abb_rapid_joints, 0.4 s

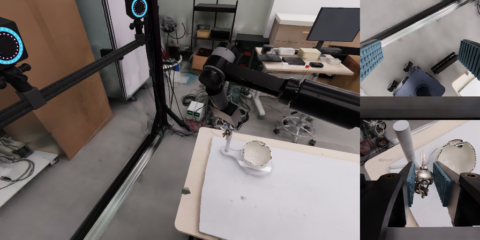R joints 5 88 -56 59 99 98, 625 -225 265, 39 -42 -82, -73 -68 0, 23. L joints -55 -3 -109 77 -125 119, 350 496 466, 30 -1 -95, 62 -76 20, 84. Torso joints 81. Base. Camera 105 1 753, 75 -1 -66, -2 -100 0
T_ROB_R: MoveAbsJ [4.9,88.0,-56.1,59.2,98.6,97.7], vmax, fine, tool0;
T_ROB_R: g_MoveTo 22.8;
T_ROB_L: MoveAbsJ [-54.5,-2.6,-108.5,77.2,-125.3,118.9], vmax, fine, tool0;
T_ROB_L: g_MoveTo 84.4;
Set_torso [81.0];
Set_base [0.0,0.0,0.0];

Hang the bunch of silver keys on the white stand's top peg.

T_ROB_R: MoveAbsJ [4.6,87.9,-55.3,58.9,98.1,97.2], vmax, fine, tool0;
T_ROB_R: g_MoveTo 16.2;
